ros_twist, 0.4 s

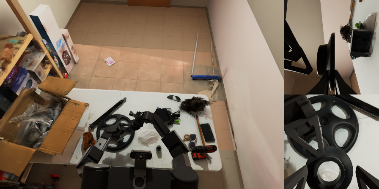R 465 72 249, 14 57 -81, 98 -20 3, 69. L 447 110 195, 34 -94 0, 0 1 -100, 8. Camera -103 -7 1474, 56 2 -83, 6 -100 1

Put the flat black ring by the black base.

right_twist: {linear: {x: 0.003, y: 0.005, z: -0.022}, angular: {x: 0.00, y: 0.00, z: 0.00}}
right_gripper: {position: 0.070}
left_twist: {linear: {x: 0.000, y: 0.000, z: 0.000}, angular: {x: 0.00, y: 0.00, z: 0.00}}
left_gripper: {position: 0.000}
